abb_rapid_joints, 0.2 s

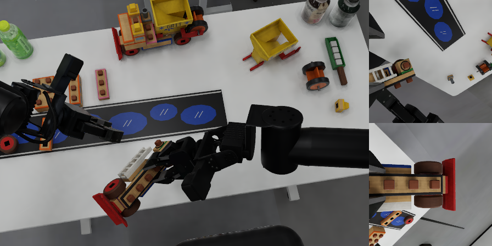R joints -61 -41 92 -114 -7 5 28, 327 92 206, -2 82 -57, 70 42 58, 31. L joints -73 55 -78 -89 78 66 -46, 424 171 241, -18 -73 -66, -60 -44 66, 61. Camera 140 51 1113, 30 -5 -95, -16 -99 0
T_ROB_R: MoveAbsJ [-60.9,-41.0,91.9,-113.7,-7.1,5.1,28.1], vmax, fine, tool0;
T_ROB_R: g_MoveTo 31.3;
T_ROB_L: MoveAbsJ [-73.0,55.2,-78.0,-88.7,78.2,65.6,-46.3], vmax, fine, tool0;
T_ROB_L: g_MoveTo 61.1;

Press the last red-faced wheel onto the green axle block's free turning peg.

T_ROB_R: MoveAbsJ [-60.3,-39.5,90.8,-112.7,-7.0,4.9,29.3], vmax, fine, tool0;
T_ROB_R: g_MoveTo 0.0;
T_ROB_L: MoveAbsJ [-72.3,56.9,-78.5,-88.8,77.4,65.1,-45.0], vmax, fine, tool0;
T_ROB_L: g_MoveTo 61.2;
